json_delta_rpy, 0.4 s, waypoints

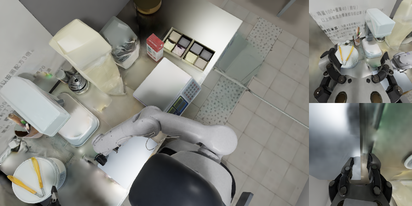R 417 65 18, 0 0 -100, 100 -3 0, 40. L 460 343 431, 93 -26 -26, -27 -96 0, 121. Camera 201 -83 1214, 13 -18 -98, -82 -57 0

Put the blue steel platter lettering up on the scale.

{"right": {"position": {"x": -2.4, "y": -1.1, "z": 1.0}, "rotation": {"roll": -0.1, "pitch": 0.0, "yaw": -0.2}, "grip": 0.00}, "left": {"position": {"x": 0.3, "y": -0.3, "z": -0.2}, "rotation": {"roll": 0.0, "pitch": 0.1, "yaw": 0.0}}}
